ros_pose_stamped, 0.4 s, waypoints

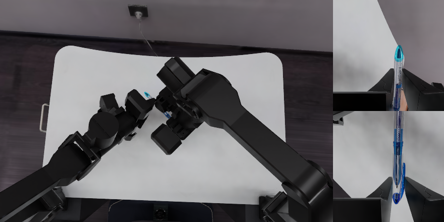R 213 -39 109, -17 20 -97, 70 -66 -26, 12. L 273 38 106, 64 -63 -44, 31 -31 90, 7. Camera 148 -6 751, 16 1 -99, 4 -100 0
right_pose: {position: {x: 0.2134, y: -0.0392, z: 0.1093}, orientation: {x: -0.912, y: -0.390, z: 0.038, w: 0.124}}
right_gripper: {position: 0.0116}
left_pose: {position: {x: 0.2730, y: 0.0380, z: 0.1057}, orientation: {x: 0.784, y: 0.326, z: 0.207, w: 0.486}}
left_gripper: {position: 0.0070}

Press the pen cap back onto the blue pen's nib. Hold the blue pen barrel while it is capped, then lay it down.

right_pose: {position: {x: 0.2186, y: -0.0332, z: 0.1081}, orientation: {x: -0.912, y: -0.388, z: 0.039, w: 0.123}}
right_gripper: {position: 0.0000}
left_gripper: {position: 0.0000}
